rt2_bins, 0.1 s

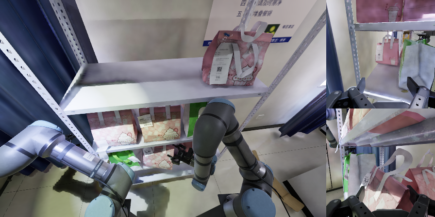R 379 5 227, 50 87 -2, 87 -50 0, 88. L 478 687 249, 35 -92 -17, -93 -36 1, 88. Camera -69 79 1140, 69 -3 -72, -4 -100 1

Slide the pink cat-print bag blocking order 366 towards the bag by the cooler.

0 129 129 128 127 128 132 0 128 128 128 128 128 128 0
